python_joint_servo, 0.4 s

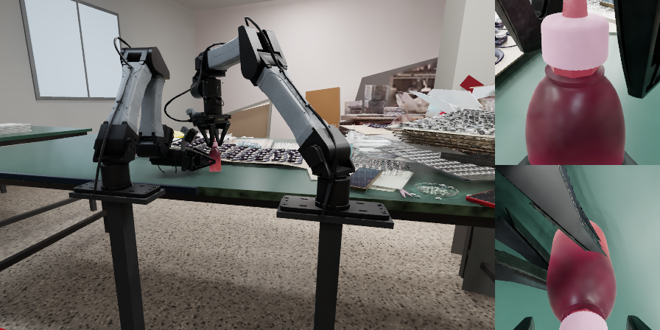R joints 51 138 131 -85 0 -13, 290 108 99, -2 -2 -100, 90 -44 -1, 40. L joints 7 126 25 71 82 30, 289 118 40, 25 -97 -7, -97 -25 2, 30. Camera -548 -216 227, 94 24 -22, 25 -97 0
right.servo_j([0.888, 2.405, 2.293, -1.483, -0.002, -0.227])
right.gripper.move(0.040)
left.servo_j([0.127, 2.203, 0.431, 1.233, 1.423, 0.520])
left.gripper.move(0.030)

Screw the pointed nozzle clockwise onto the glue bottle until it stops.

right.servo_j([0.889, 2.411, 2.328, -1.505, 0.003, -0.226])
right.gripper.move(0.031)
left.gripper.move(0.020)
